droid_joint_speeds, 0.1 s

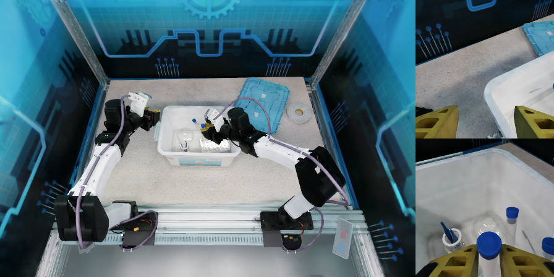R joints 36 91 53 10 -23 -12, 328 19 181, 42 80 -42, 88 -47 0, 14. L joints -2 68 49 -7 25 12, 374 220 247, 80 -45 -40, -49 -87 -2, 43. Camera -165 2 959, 50 0 -87, 0 -100 0

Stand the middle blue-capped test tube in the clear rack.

[0.00, 0.00, 0.00, 0.00, 0.00, 0.00, 0.92, 0.17, 0.24, 0.45, -0.78, 0.56, 0.79, 0.54]
